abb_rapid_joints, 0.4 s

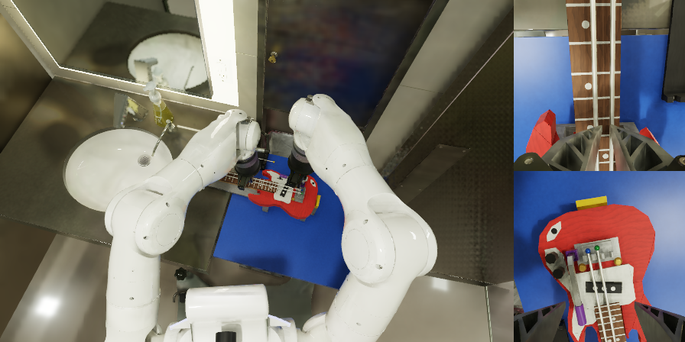R joints -120 79 105 -83 -92 -37 -66, 451 -186 213, 0 0 -100, -90 44 0, 46. L joints -39 -98 60 -64 99 -14 61, 496 -48 118, 6 -12 -99, 96 -27 9, 10. Camera 40 -39 1083, 44 -2 -90, -2 -100 1
T_ROB_R: MoveAbsJ [-119.9,78.8,104.8,-82.8,-92.5,-36.7,-65.9], vmax, fine, tool0;
T_ROB_R: g_MoveTo 45.6;
T_ROB_L: MoveAbsJ [-39.2,-98.5,59.8,-63.9,98.6,-13.6,60.8], vmax, fine, tool0;
T_ROB_L: g_MoveTo 10.3;

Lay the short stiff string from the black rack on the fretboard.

T_ROB_R: g_MoveTo 46.1;
T_ROB_L: MoveAbsJ [-38.5,-97.1,63.1,-59.0,102.0,-10.9,62.3], vmax, fine, tool0;
T_ROB_L: g_MoveTo 10.5;
